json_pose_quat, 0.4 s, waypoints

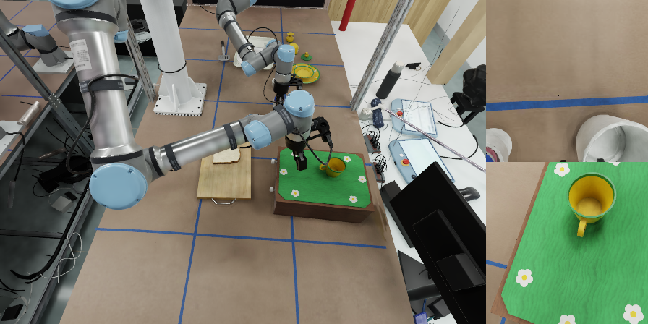R 572 -584 259, 16 12 -98, 24 -97 -8, 87. L 543 -137 73, -1 -14 -99, -2 -99 14, 34. Camera 400 -1124 1003, -2 57 -82, 100 5 0
{"right": {"position": [0.572, -0.584, 0.259], "rotation": [0.051, -0.988, -0.116, -0.089], "gripper": 0.087}, "left": {"position": [0.543, -0.137, 0.073], "rotation": [0.070, 0.997, -0.013, -0.004], "gripper": 0.034}}

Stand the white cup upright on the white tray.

{"left": {"position": [0.544, -0.139, 0.058], "rotation": [0.071, 0.997, -0.013, 0.001], "gripper": 0.000}}
